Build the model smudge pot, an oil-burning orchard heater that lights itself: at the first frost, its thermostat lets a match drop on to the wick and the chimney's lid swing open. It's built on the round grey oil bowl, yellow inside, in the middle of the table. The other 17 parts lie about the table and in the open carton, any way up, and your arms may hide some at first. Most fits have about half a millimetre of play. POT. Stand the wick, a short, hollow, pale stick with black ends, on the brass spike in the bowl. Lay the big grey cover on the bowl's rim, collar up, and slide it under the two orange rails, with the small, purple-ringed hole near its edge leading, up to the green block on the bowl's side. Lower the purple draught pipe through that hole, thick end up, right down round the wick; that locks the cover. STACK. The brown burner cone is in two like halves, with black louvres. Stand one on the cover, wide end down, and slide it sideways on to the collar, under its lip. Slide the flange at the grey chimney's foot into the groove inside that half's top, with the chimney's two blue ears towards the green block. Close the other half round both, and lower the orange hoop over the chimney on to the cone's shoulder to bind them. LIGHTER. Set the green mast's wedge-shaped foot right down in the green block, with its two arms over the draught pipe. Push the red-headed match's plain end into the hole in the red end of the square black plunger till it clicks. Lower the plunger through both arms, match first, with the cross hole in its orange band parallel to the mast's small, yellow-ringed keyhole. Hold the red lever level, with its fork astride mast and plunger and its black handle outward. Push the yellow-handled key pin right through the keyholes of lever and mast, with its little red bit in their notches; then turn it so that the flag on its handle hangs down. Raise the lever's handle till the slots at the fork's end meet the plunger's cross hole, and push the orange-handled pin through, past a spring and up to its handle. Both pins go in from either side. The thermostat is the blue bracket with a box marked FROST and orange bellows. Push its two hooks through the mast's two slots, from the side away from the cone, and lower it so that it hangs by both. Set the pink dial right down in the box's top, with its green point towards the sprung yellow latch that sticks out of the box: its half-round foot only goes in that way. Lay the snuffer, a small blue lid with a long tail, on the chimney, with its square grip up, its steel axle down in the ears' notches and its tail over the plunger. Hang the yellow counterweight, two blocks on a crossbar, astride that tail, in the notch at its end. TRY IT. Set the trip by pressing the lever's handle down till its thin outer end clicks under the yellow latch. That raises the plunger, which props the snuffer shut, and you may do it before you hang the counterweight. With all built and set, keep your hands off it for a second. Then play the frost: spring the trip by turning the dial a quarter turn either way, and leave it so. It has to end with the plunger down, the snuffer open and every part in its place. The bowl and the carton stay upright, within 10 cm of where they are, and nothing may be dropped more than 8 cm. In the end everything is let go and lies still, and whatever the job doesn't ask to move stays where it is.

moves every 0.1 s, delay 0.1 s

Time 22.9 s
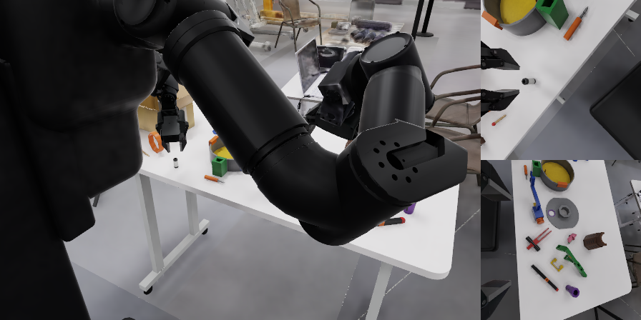C532 R552602420512588546582517445107e529561323 L450645494496597524401500483031e391541504

L496509499
L497506499
L498503498
L498502499
L498502499
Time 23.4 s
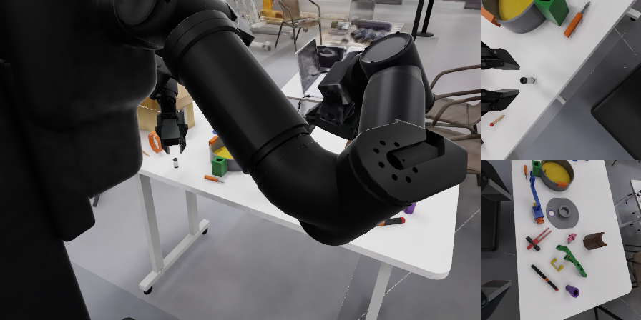C532 R552602420512588546582517445107e529561323 L449647495496597525401500484031e391543503

L498501499
L499501499
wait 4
L499506501501500501500
L499512503502501501500
L499518505
L499521506
L499519505
L499515504
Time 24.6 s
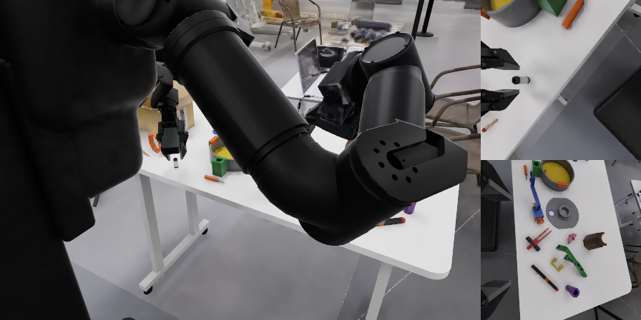C532 R552602420512588546582517445107e529561323 L448655497495596526401500485031e393546502

L500510503
L500508502
L501505501
L501502501
L501500501500499499469
